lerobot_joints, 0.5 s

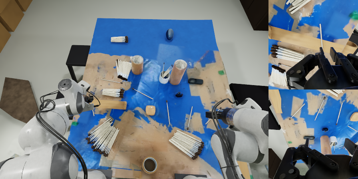R joints -4 -62 -6 -161 -4 126 -9, 346 -350 381, 45 -1 -89, -2 100 -2, 88. L joints 1 -8 11 -148 -2 150 0, 466 400 169, 16 0 -99, -23 97 -4, 24. Camera 43 51 1140, 49 3 -87, 5 -100 0
{"right_j1.pos": -3.6, "right_j2.pos": -62.3, "right_j3.pos": -6.2, "right_j4.pos": -161.4, "right_j5.pos": -4.2, "right_j6.pos": 126.2, "right_j7.pos": -8.5, "right_grip.pos": 100, "left_j1.pos": 1.4, "left_j2.pos": -7.7, "left_j3.pos": 11.1, "left_j4.pos": -148.5, "left_j5.pos": -2.3, "left_j6.pos": 150.5, "left_j7.pos": -0.4, "left_grip.pos": 27}

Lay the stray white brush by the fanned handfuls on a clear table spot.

{"right_j1.pos": -3.6, "right_j2.pos": -62.3, "right_j3.pos": -6.2, "right_j4.pos": -161.4, "right_j5.pos": -4.2, "right_j6.pos": 126.2, "right_j7.pos": -8.5, "right_grip.pos": 100, "left_j1.pos": 0.8, "left_j2.pos": 9.5, "left_j3.pos": 10.9, "left_j4.pos": -137.8, "left_j5.pos": -6.8, "left_j6.pos": 151.8, "left_j7.pos": -2.1, "left_grip.pos": 28}
